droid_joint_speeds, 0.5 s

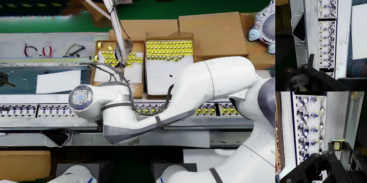R joints -43 73 88 -143 -80 107 5, 279 105 44, -3 3 -100, -100 -4 3, 24. L joints -23 -39 51 -148 33 118 94, 338 433 201, 0 0 -100, 100 0 0, 88. Camera 191 -54 762, 29 1 -96, 0 -100 -1

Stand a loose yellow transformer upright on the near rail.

[0.27, 0.02, -0.11, 0.12, -0.05, 0.04, 0.14, 1.00, 0.00, 0.00, 0.00, 0.00, 0.00, 0.00, 0.00, 0.00]
